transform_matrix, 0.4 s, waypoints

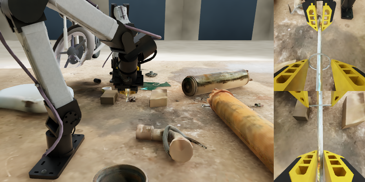R 144 -169 102, -10 64 -77, 99 12 -3, 10. L 131 -63 123, 9 -70 -71, -99 -13 0, 46. Camera 251 -934 330, -9 95 -28, 100 10 0
right matrix: -0.077 0.992 -0.100 0.144 0.762 0.123 0.636 -0.169 0.643 -0.027 -0.765 0.102; gripper: 0.010
left matrix: 0.092 -0.992 0.086 0.131 -0.701 -0.126 -0.702 -0.063 0.707 0.004 -0.707 0.123; gripper: 0.046

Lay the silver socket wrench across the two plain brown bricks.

right matrix: -0.084 0.991 -0.101 0.144 0.758 0.129 0.639 -0.169 0.647 -0.023 -0.762 0.102; gripper: 0.000
left matrix: 0.094 -0.991 0.090 0.134 -0.700 -0.130 -0.702 -0.055 0.708 0.003 -0.706 0.145; gripper: 0.061
